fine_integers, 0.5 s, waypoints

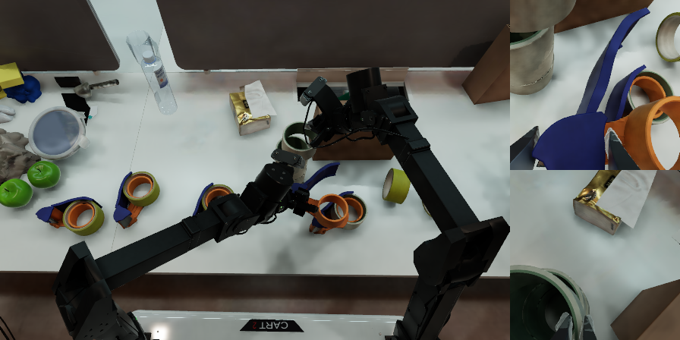R 473 -106 212, 43 53 -74, 77 -63 0, 8. L 325 -67 157, 54 -52 -67, -48 -84 26, 40. Camera -2 5 852, 48 3 -88, 2 -100 -3
47268,-10632,21206,-24089,-11389,-9386,775,32465,-6693,15747,24756,-5153,9616,3987

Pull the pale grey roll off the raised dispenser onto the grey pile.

48198,-9176,21576,-24097,-11025,-9546,0,32482,-6688,15754,24761,-5151,9607,0
